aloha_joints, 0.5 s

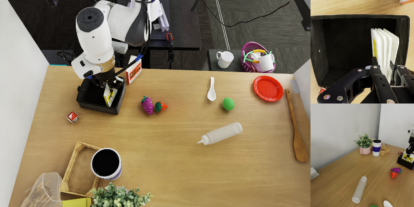R joints 5 16 -19 -129 9 145 -10, 526 -142 95, 1 -1 -100, 22 98 0, 20. Camera 949 -1 828, -44 5 -90, 1 100 5
[0.083, 0.274, -0.340, -2.254, 0.157, 2.524, -0.173, 0.22]

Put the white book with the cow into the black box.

[0.081, 0.306, -0.331, -2.231, 0.167, 2.516, -0.174, 0.00]
